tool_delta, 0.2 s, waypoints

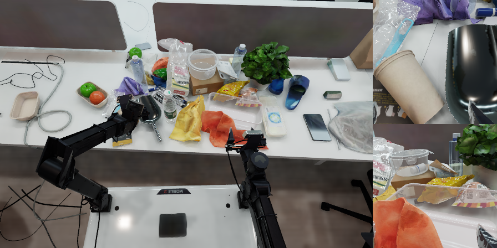R 235 757 437, -9 3 100, 99 10 9, 88. L -255 805 553, -22 66 72, 96 2 28, 80. Camera 925, 0 85 53, 100 -1 0

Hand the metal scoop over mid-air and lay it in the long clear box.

R500500500 L491516482503507496499
